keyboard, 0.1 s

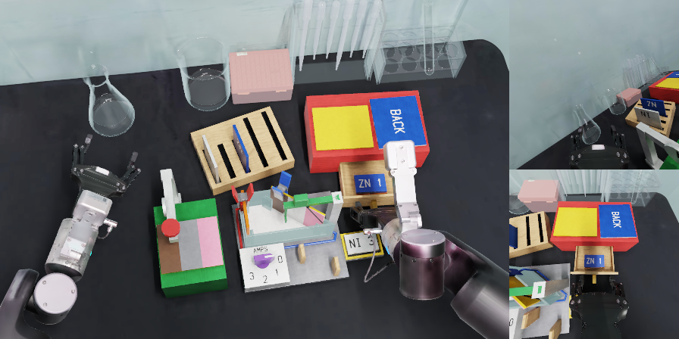R 215 1045 412, -4 77 64, 100 0 7, 63. L -236 955 473, 22 8 97, 90 36 -24, 69. Camera 1084, 0 91 42, 100 0 0

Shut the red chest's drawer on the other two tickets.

R> a1 w15
